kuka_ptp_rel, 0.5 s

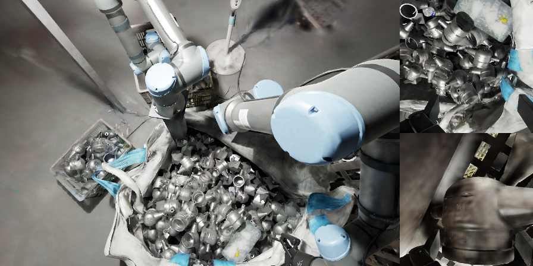R joints -226 -160 -123 7 103 -12, -327 -410 365, 22 -8 -97, -79 57 -23, 84. L joints -54 -115 -107 -64 69 -53, 542 309 728, 1 -43 -90, 100 1 0, 88. Camera 368 6 1542, -28 -5 -96, -16 99 0

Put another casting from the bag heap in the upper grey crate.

R: PTP_REL {A1 -0.89, A2 4.54, A3 -1.87, A4 -2.87, A5 -0.09, A6 -0.90}
R: GRIP(87.6)
L: GRIP(87.4)
